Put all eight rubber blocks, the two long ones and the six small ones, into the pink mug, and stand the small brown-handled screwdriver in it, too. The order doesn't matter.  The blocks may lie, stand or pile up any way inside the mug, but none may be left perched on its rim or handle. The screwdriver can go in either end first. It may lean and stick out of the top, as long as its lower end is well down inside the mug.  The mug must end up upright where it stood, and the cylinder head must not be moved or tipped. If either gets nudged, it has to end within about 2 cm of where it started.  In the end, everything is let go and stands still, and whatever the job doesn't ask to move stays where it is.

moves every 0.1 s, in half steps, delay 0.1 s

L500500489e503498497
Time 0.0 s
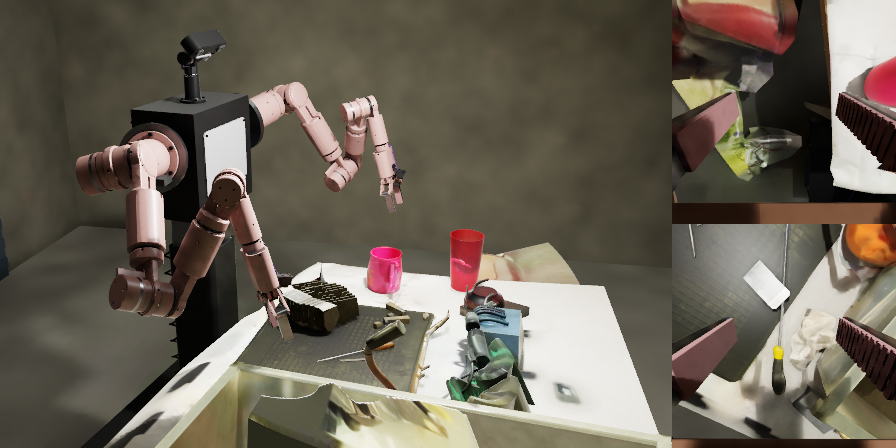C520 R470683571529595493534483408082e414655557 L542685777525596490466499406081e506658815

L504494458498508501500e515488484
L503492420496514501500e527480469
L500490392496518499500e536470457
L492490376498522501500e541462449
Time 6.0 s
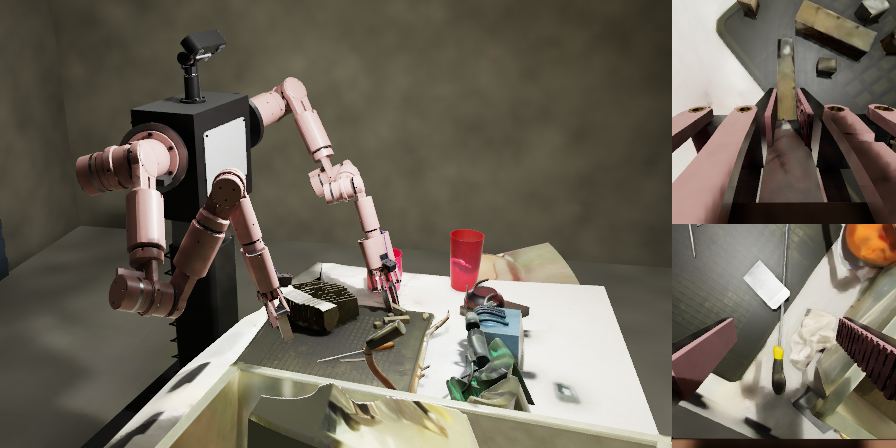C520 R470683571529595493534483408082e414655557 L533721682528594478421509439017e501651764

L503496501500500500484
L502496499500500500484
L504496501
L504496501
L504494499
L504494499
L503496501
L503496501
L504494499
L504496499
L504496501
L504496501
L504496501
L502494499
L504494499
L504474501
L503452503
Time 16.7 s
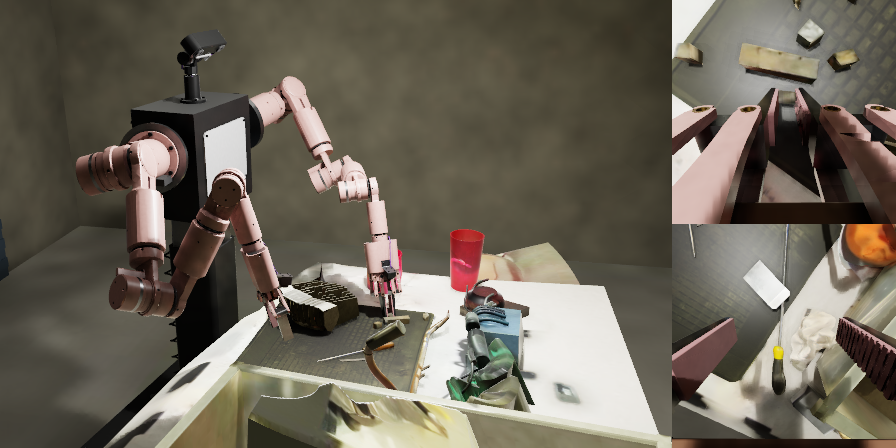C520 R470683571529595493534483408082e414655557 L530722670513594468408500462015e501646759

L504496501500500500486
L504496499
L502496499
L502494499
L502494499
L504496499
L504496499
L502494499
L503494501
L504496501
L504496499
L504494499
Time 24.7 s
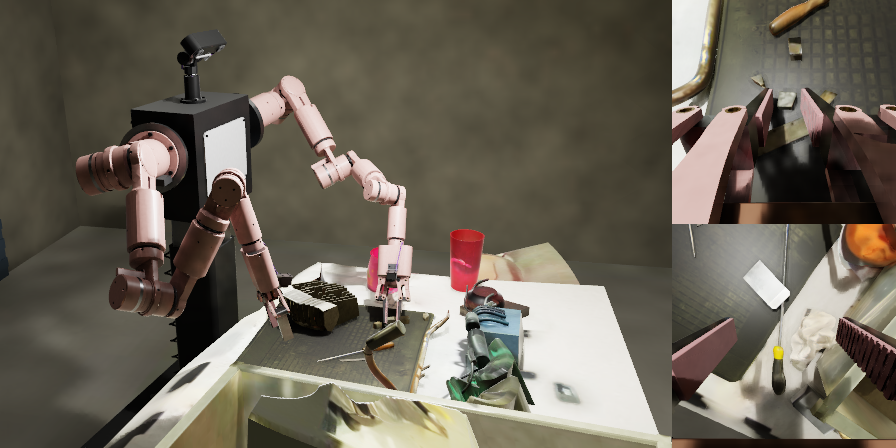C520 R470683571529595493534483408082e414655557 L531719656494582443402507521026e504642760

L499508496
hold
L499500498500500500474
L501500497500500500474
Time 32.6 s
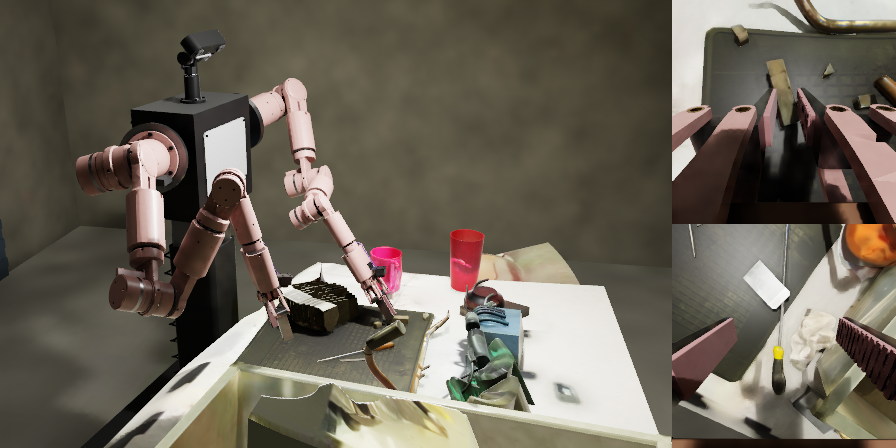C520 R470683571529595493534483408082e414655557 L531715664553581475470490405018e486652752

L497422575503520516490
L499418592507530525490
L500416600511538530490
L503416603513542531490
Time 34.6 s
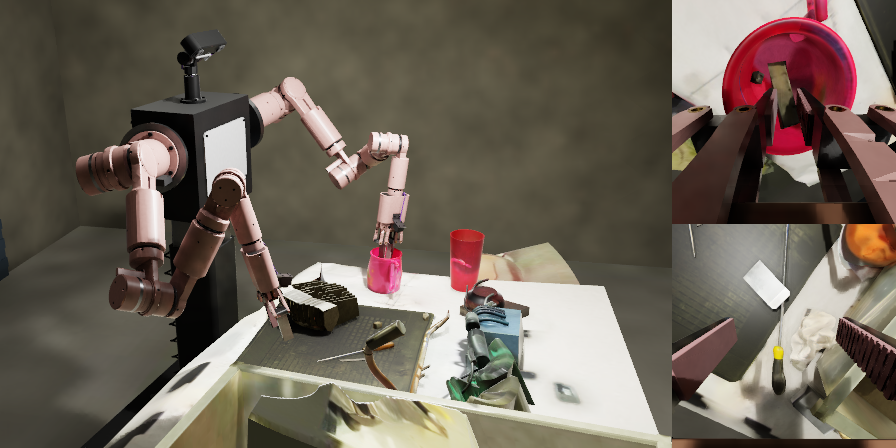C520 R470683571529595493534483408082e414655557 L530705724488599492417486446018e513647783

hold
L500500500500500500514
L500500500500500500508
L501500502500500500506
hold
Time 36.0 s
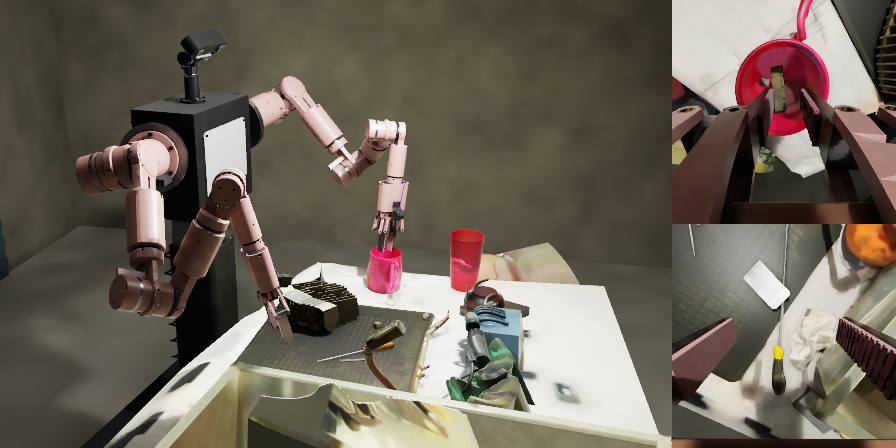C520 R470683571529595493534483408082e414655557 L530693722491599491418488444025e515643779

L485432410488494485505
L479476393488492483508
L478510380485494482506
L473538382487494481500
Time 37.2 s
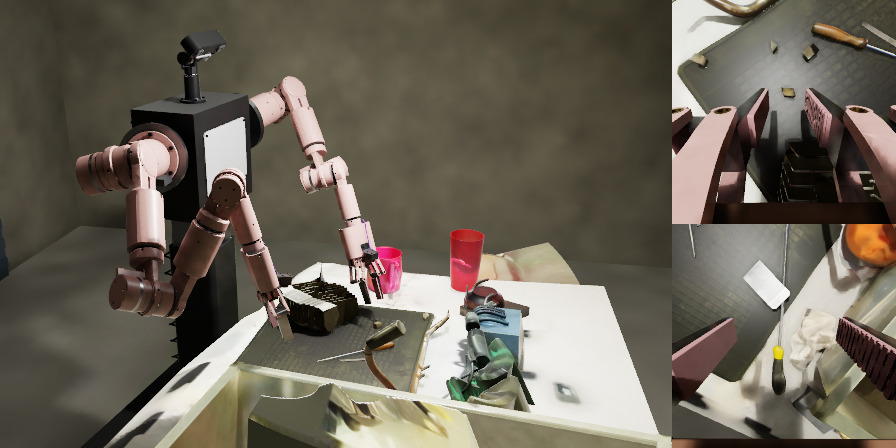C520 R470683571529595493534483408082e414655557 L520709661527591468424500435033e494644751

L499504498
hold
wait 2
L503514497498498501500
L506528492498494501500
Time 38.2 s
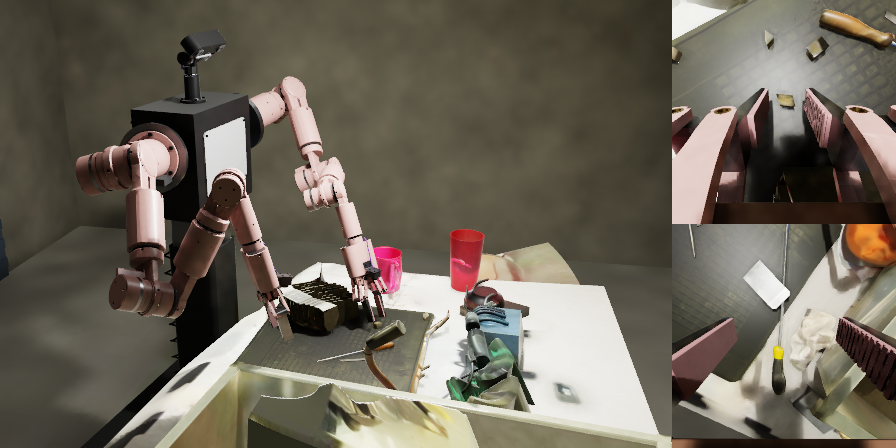C520 R470683571529595493534483408082e414655557 L522718658528591468427499432033e491644749

L503514497
hold
L500500500500500500467
L500500500500500500467
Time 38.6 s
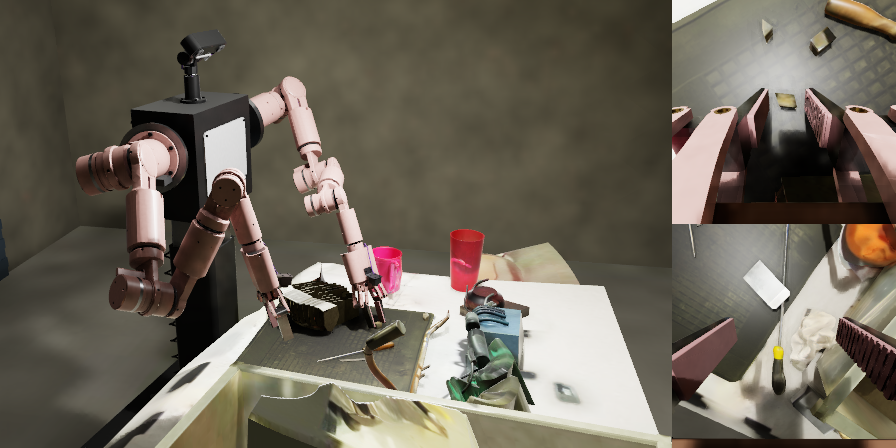C520 R470683571529595493534483408082e414655557 L522721657528591469427499432027e490644748

L500500500500500500479
L500500500500500500486
L500500500502500499486
L500500500500500500486
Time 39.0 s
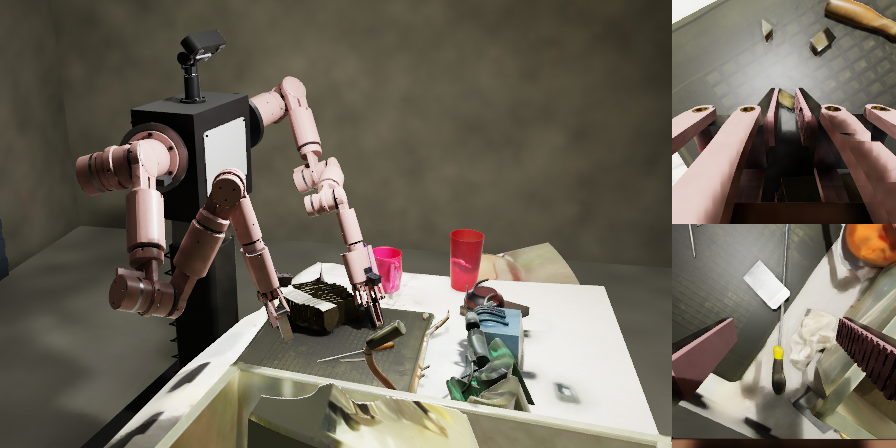C520 R470683571529595493534483408082e414655557 L522721657528591469427500432015e490644748

hold
hold
hold
hold
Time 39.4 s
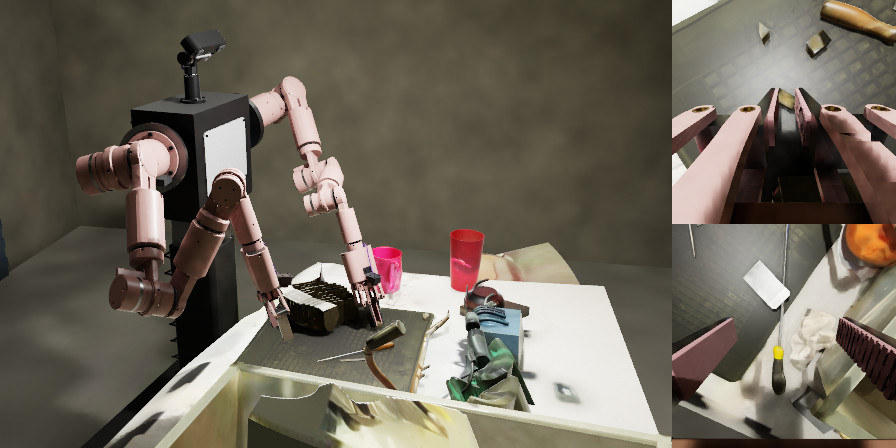C520 R470683571529595493534483408082e414655557 L522720657528591468427499432015e490644748

L500484506
L501466515
L506446540505496502490
L510432564509492507490
L514432582512488515490
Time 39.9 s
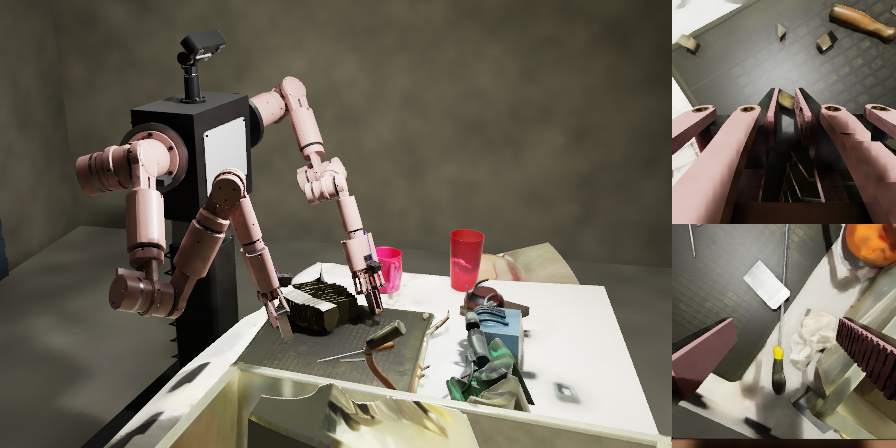C520 R470683571529595493534483408082e414655557 L522712664527592472428500430015e493644751

L514430593515486518490
L515434596518482521490
L517440600519480523490
L517446607519482523490
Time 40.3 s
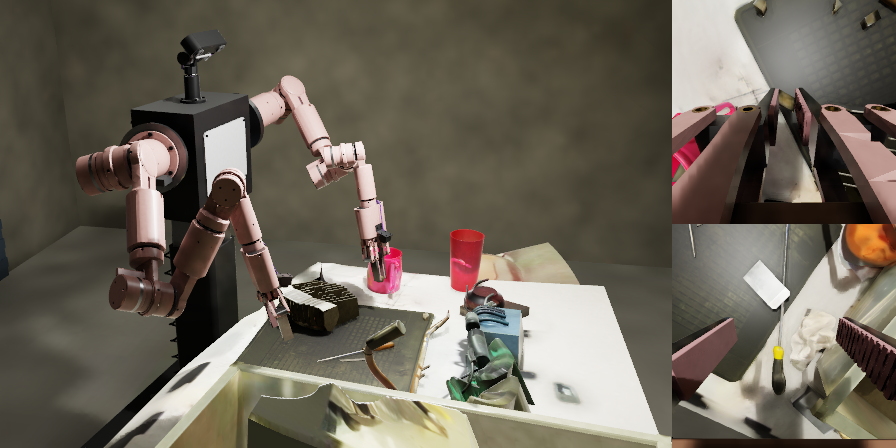C520 R470683571529595493534483408082e414655557 L525698686515598488438500422015e501640755

L517452608518482526490
L516464611515482524490
L516476611512484521490
L512510587507488514490
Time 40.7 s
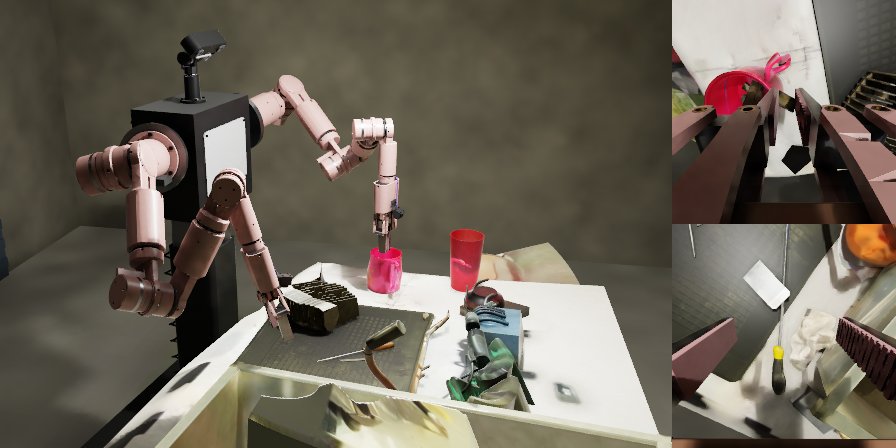C520 R470683571529595493534483408082e414655557 L529689710497600502449500414015e509636760

L508540565505492509490e516530550
L499568532504496505490e503534539
L496586508
L494566502
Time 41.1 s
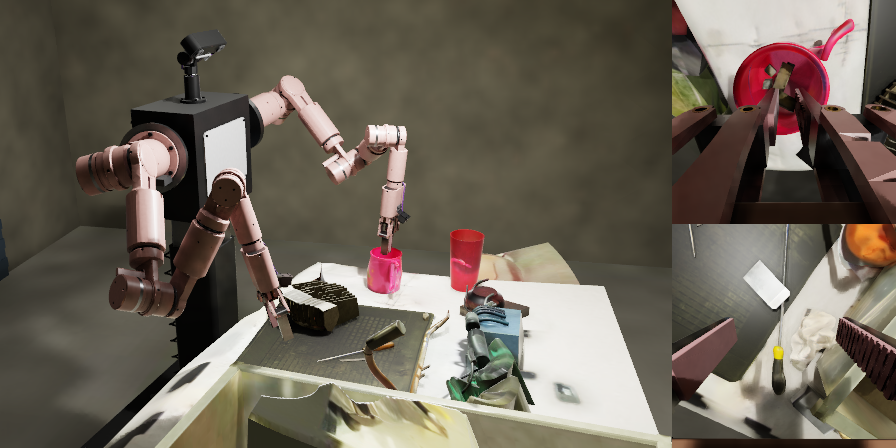C520 R470683571529595493534483408082e414655557 L530699721491600505454500411015e511641769

L494542502
L498520501500500500514
L500502500500500500508
L500498500500502500506
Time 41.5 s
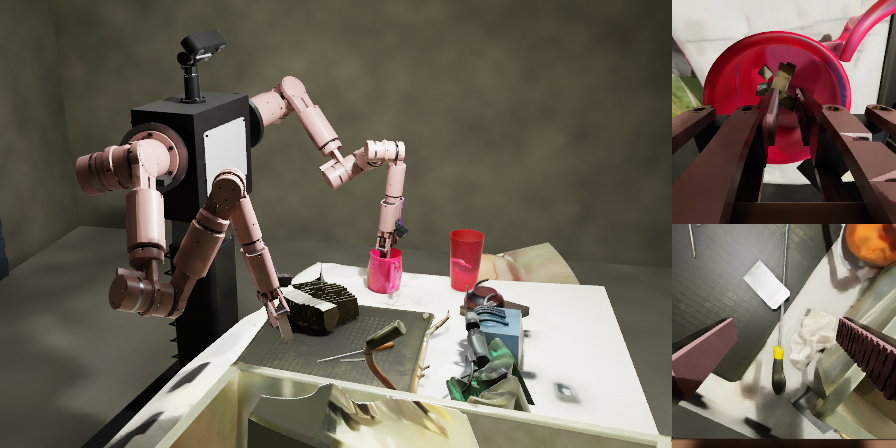C520 R470683571529595493534483408082e414655557 L529707721491599505454500411022e510645771

hold
hold
hold
hold
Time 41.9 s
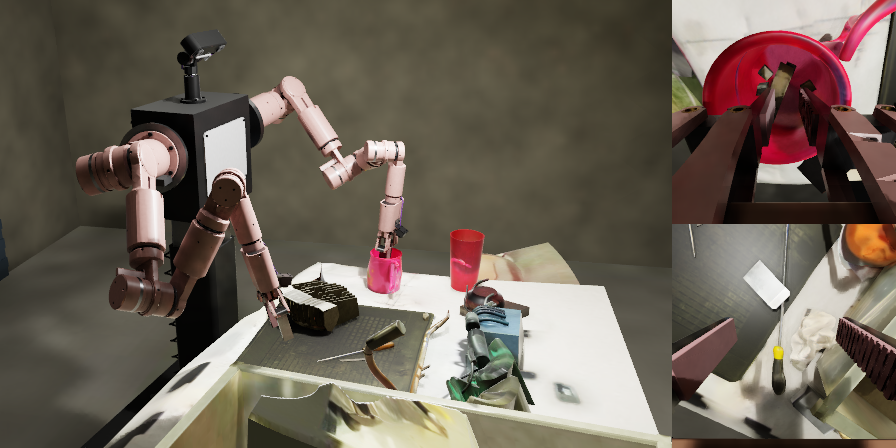C520 R470683571529595493534483408082e414655557 L529707721491599505453500412022e510645771

L503482501
L504464505
L505430496495504493500
L502402489491508486500
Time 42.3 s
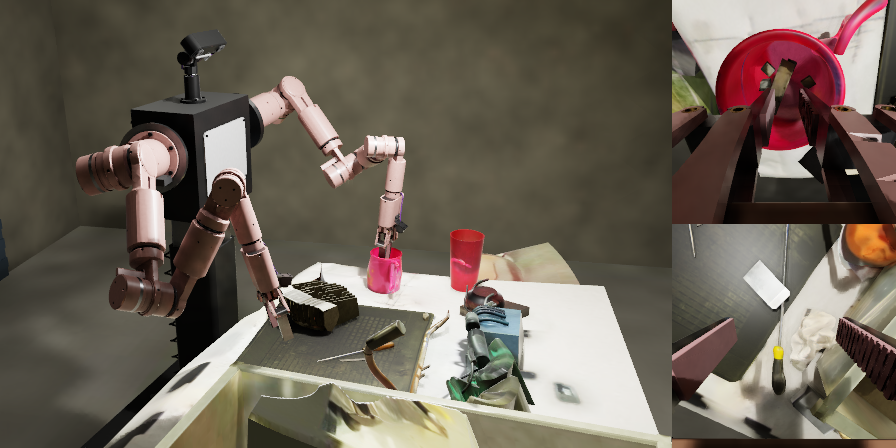C520 R470683571529595493534483408082e414655557 L529701722492600505452501412022e510643770

L502398459487512481500
L501404432486516478500
L499438403482520474500
L500472381479520471500
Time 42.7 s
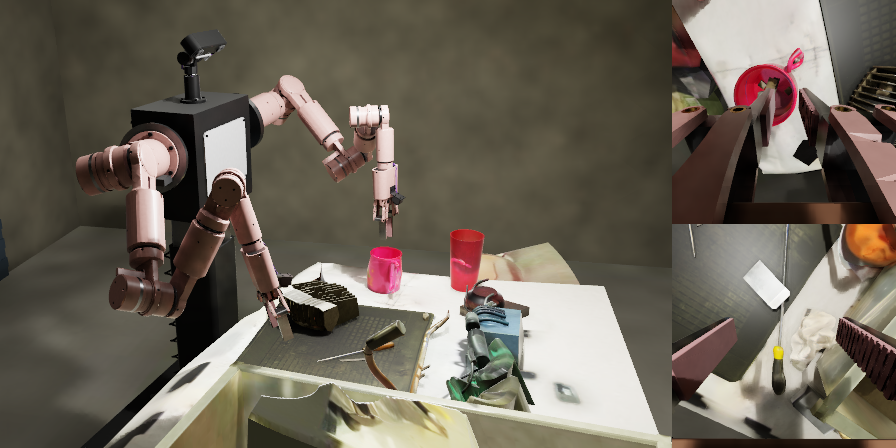C520 R470683571529595493534483408082e414655557 L530681710507600495443499418022e511637765

L497506380477520472500
L499528384477522472500e485520493
L498548393478522474500e486532503
L502558393477522476500
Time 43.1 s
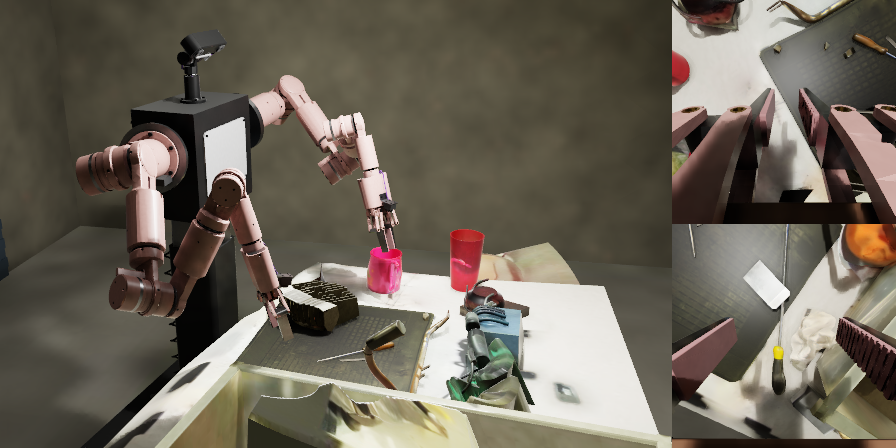C520 R470683571529595493534483408082e414655557 L530682683526593474431499428022e508638760

L503570401477520478500
L506578409478516480500
L508582421482514485500
L512584432485512488500e457544498
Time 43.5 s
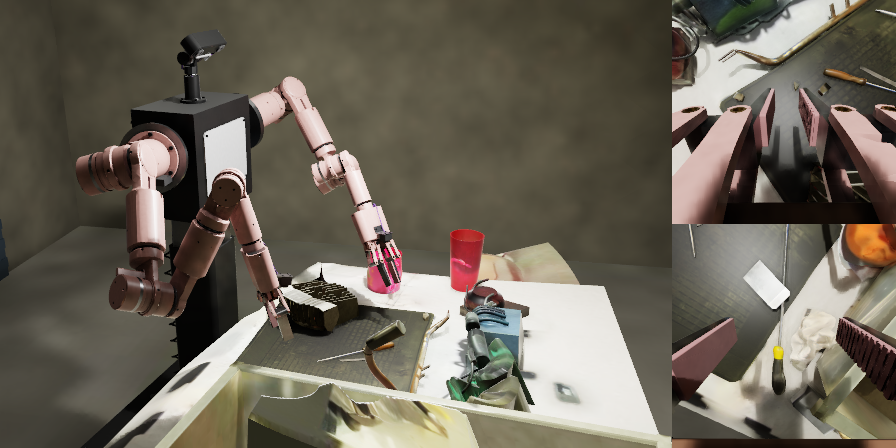C520 R470683571529595493534483408082e414655557 L532697661535581453421499439022e502647762

L510564458494508494500e459534493
L505546479497502499500
L505520490
L499504498
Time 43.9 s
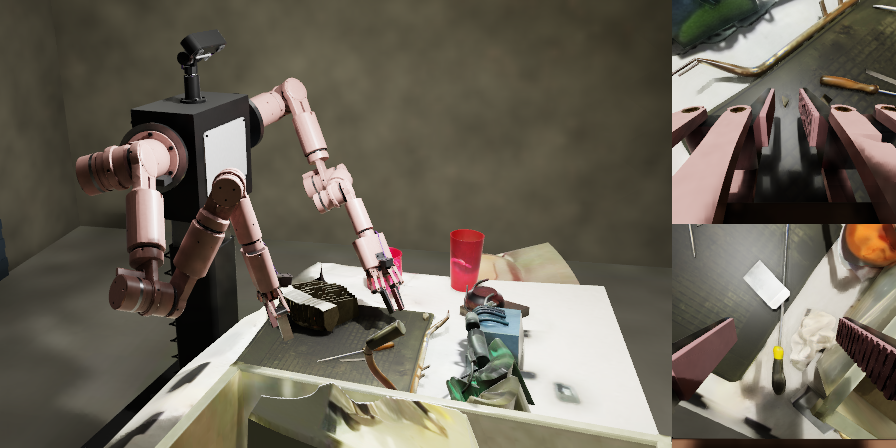C520 R470683571529595493534483408082e414655557 L534709652537576447418500443022e496653761

hold
hold
L504508499500510500500
L509516497500520500500
L513520495500530500500
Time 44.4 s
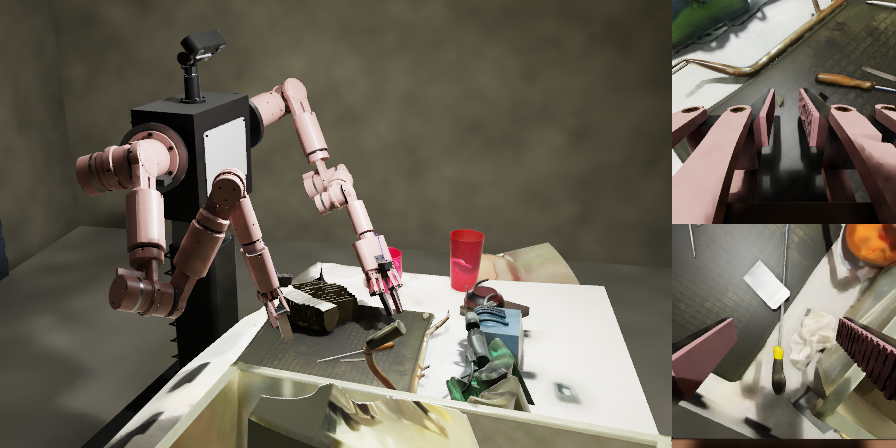C520 R470683571529595493534483408082e414655557 L533711652533576445414500448022e497653762

L511524494500540500500
L514530491500530500500e515486501
L512532487500516500500e497488484
L504526488500506500500
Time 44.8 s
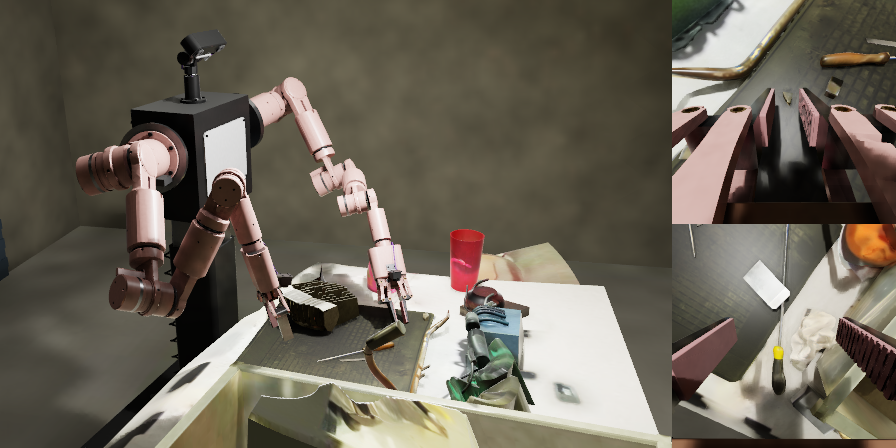C520 R470683571529595493534483408082e414655557 L536717650520577439405500470022e502650765

L503522490
L500512494
hold
L500500500500500500478
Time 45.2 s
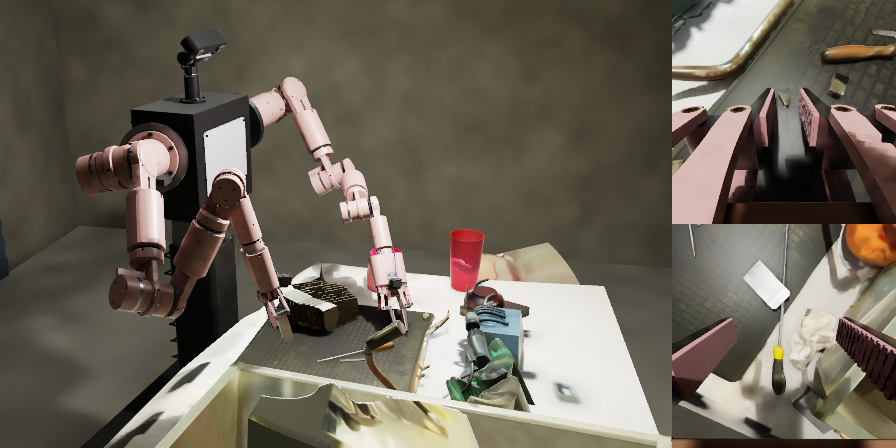C520 R470683571529595493534483408082e414655557 L536721649519577439404500471022e501649762

L499500498500500500478
L499500498500500500489
L500500500500500500492
L500500500500500500492
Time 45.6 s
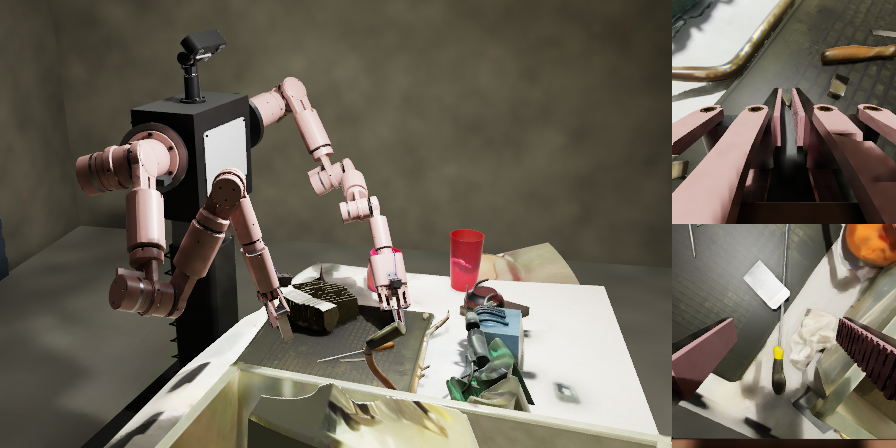C520 R470683571529595493534483408082e414655557 L536721648519577439404500471009e501649763

L500500500500500500492
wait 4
L500484513
L498466524
L496448559508498504492
L494436589515494505492
L496430603521490505492
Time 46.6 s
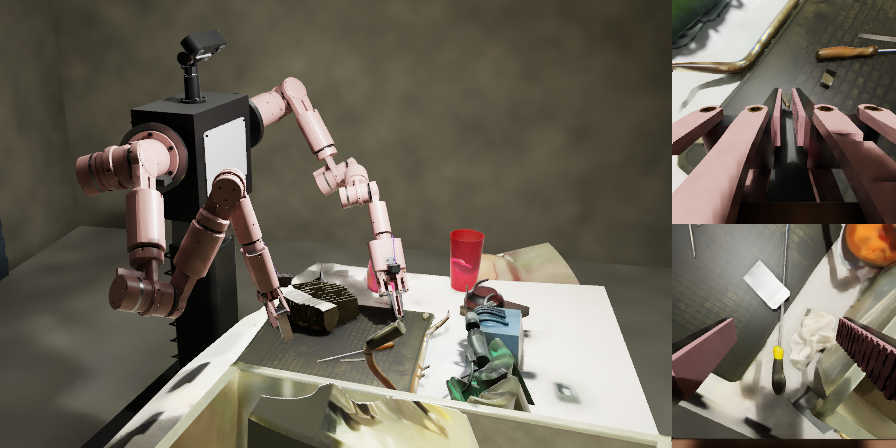C520 R470683571529595493534483408082e414655557 L535711657518579442405499470009e506649769

L495432610526486508492
L494432613527486511492
L494434613530486513492
L492438615530484513492
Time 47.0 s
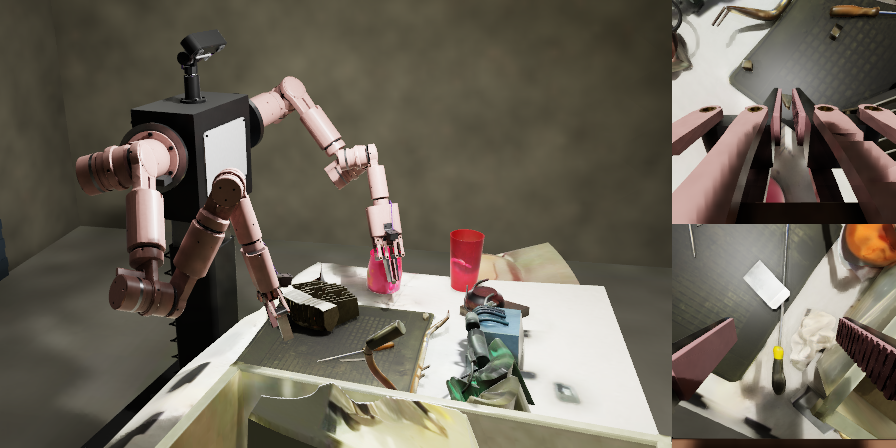C520 R470683571529595493534483408082e414655557 L533696686515593466409500459009e514642776

L494444619528484513492
L496458618526486512492
L494470621524488513492
L496510589516492509492
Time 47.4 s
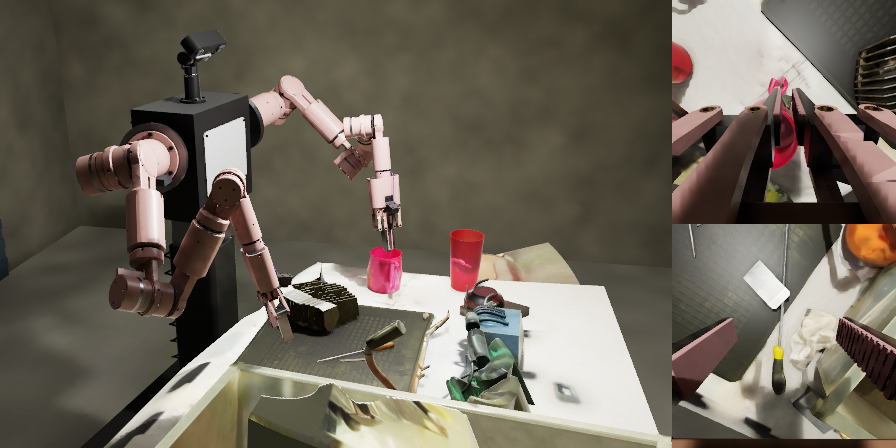C520 R470683571529595493534483408082e414655557 L531688710509598485414500450009e519636779

L502546554508494506492
L504580524506496504492
L506606498
L501584497
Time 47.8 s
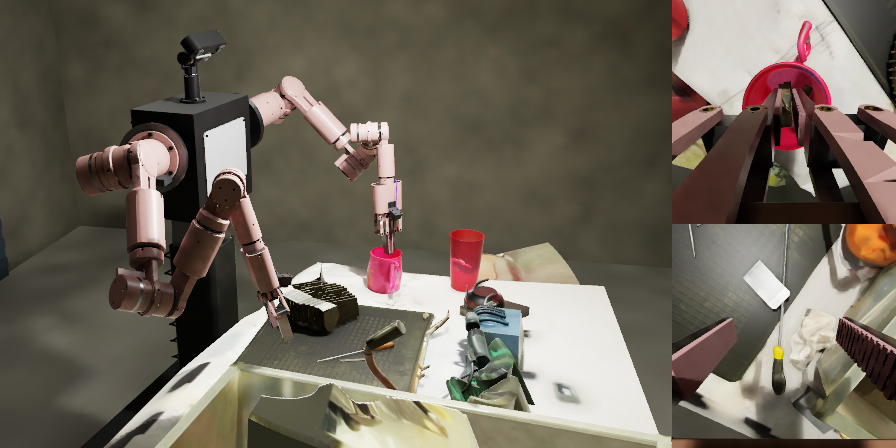C520 R470683571529595493534483408082e414655557 L533699719506599491416500446009e519640785

L500556500
L501526497500500500514
L500506500500500500508
L500500500500500500505
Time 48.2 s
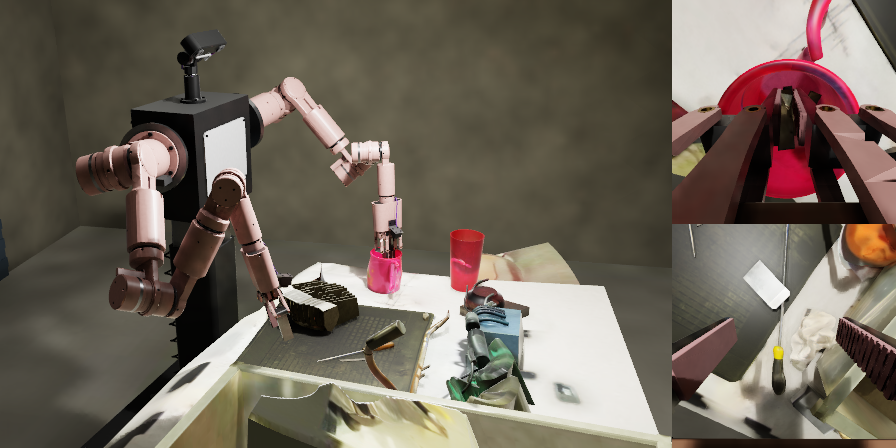C520 R470683571529595493534483408082e414655557 L533709718506599491416500446014e517645786

hold
hold
hold
hold
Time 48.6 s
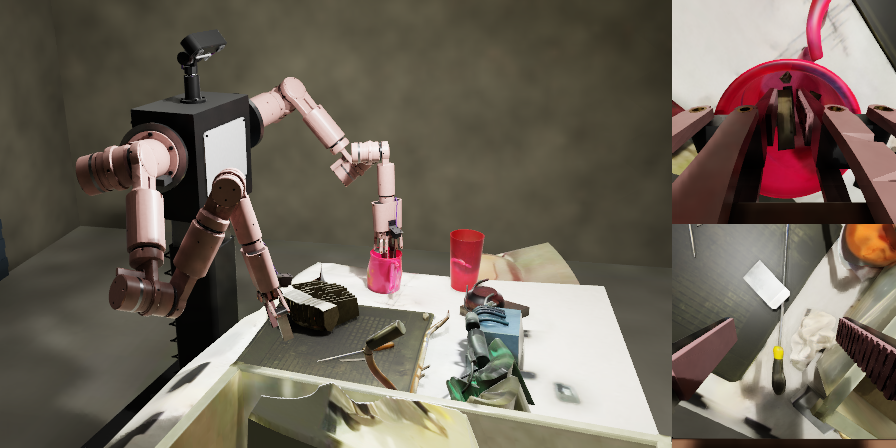C520 R470683571529595493534483408082e414655557 L533709718506599491416500446017e517644786

L498482505
L494462508
L493430505496504499500
L497400499492506496500
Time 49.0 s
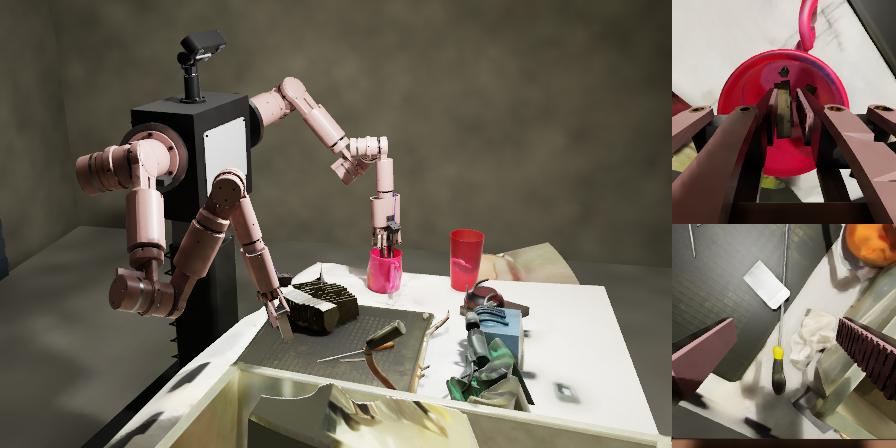C520 R470683571529595493534483408082e414655557 L531703720505599491415500447017e518643786

L500390477488510491508
L497384456484516491508
L493404426482518492518
L492424399480518490514
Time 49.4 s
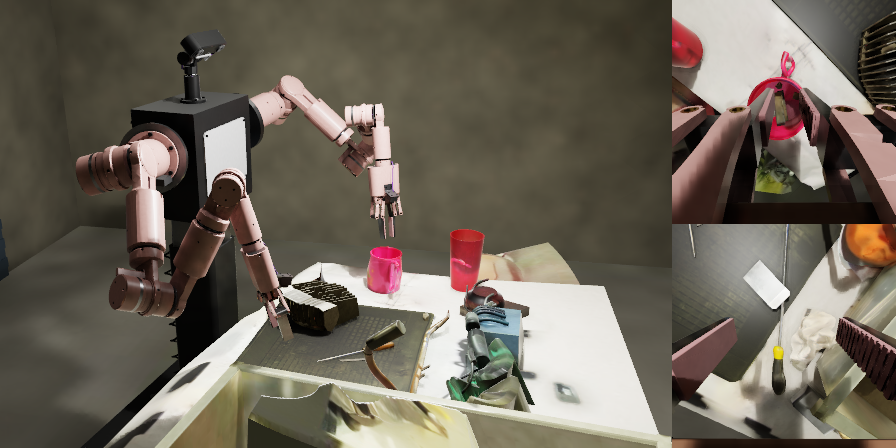C520 R470683571529595493534483408082e414655557 L531680713509598481411499455025e521634783

L487462386480520490510
L486492378478520491500
L483522381478520493500
L486542384476522494500
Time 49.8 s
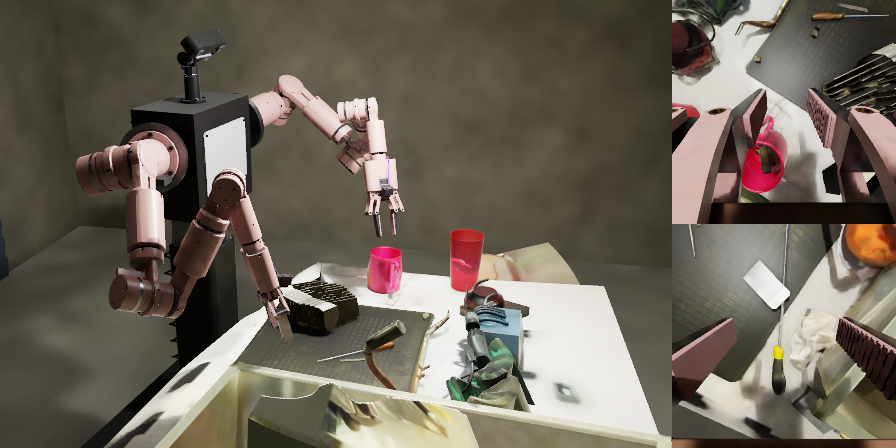C520 R470683571529595493534483408082e414655557 L528674684512591461404500471037e518632773

L487560392477520495500
L488570400480518497500
L490580408482518496500
L492590413482516498500
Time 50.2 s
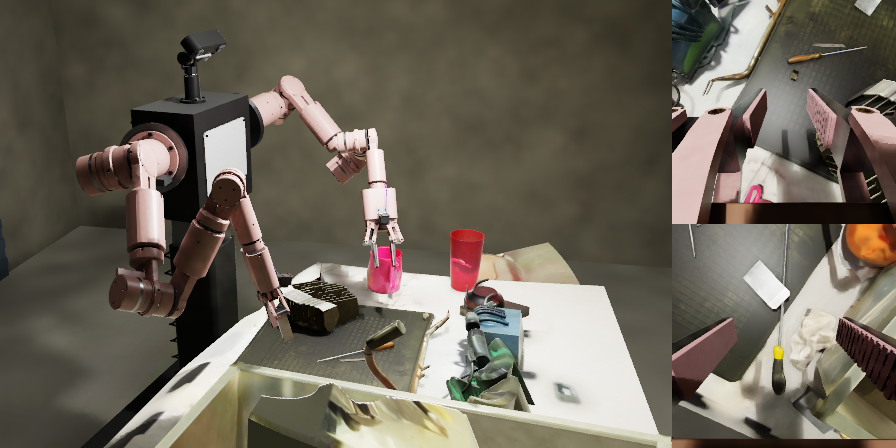C520 R470683571529595493534483408082e414655557 L526688661508583444401500486037e512640768

L493592426485514501500
L496590440487510500500
L499568460492506501500
L496546476
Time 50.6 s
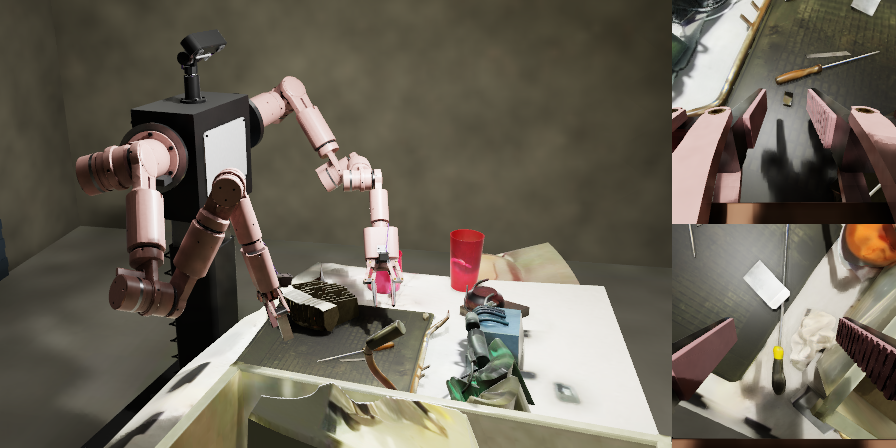C520 R470683571529595493534483408082e414655557 L525705649504577437400500495037e506645765

L500522489
L499504498
hold
hold
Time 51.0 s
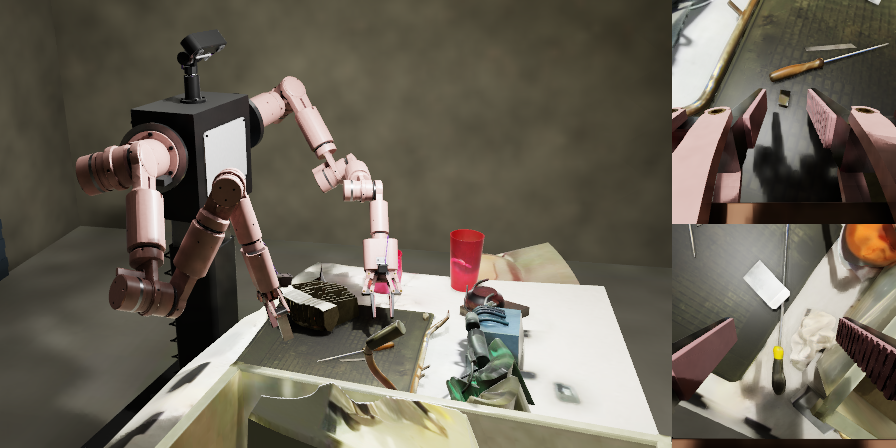C520 R470683571529595493534483408082e414655557 L525710646503577436400499495037e504645762

L501512491500498500500
L503526484500496500500
L501538480500494500500
L503546478500494500500
L500536481
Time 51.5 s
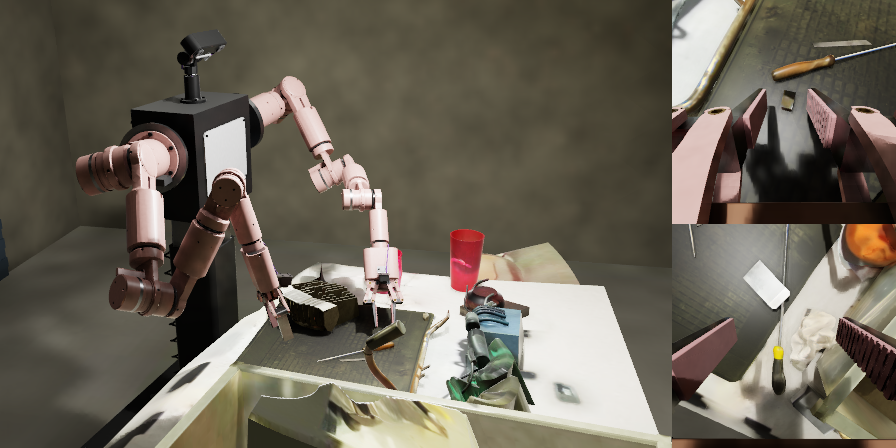C520 R470683571529595493534483408082e414655557 L526718642505577436400500491037e501644757

L497524486
L500510494
L499502498
L499502498500500500463
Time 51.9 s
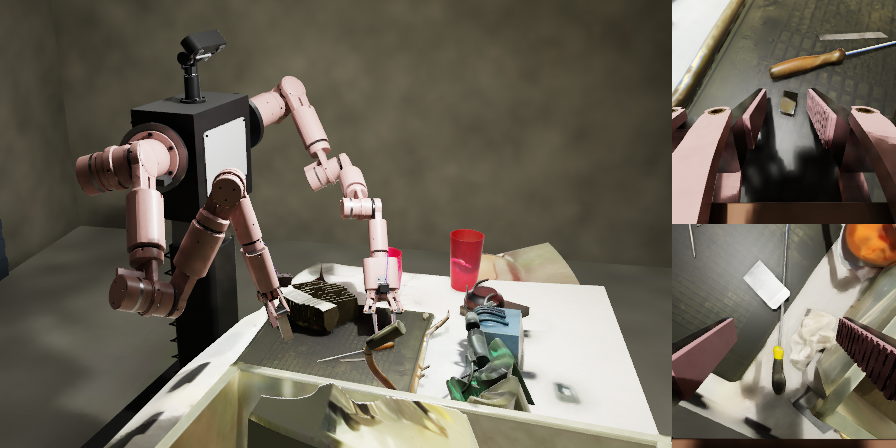C520 R470683571529595493534483408082e414655557 L526721641505577436400500491037e498643753

L500500500500500500463
L500500500500500500476
L500500500500500500489
L500500500500500500489
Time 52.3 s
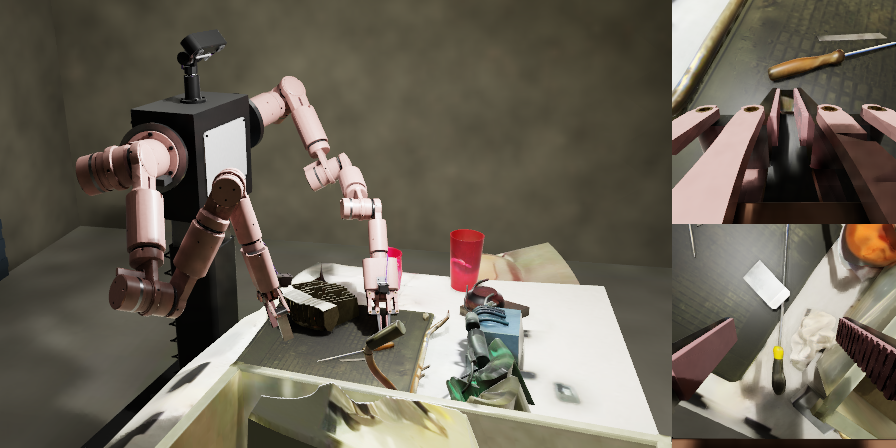C520 R470683571529595493534483408082e414655557 L526721640505577436400500491012e498642753

L501502502500500500489
hold
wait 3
L501484510
L502470523
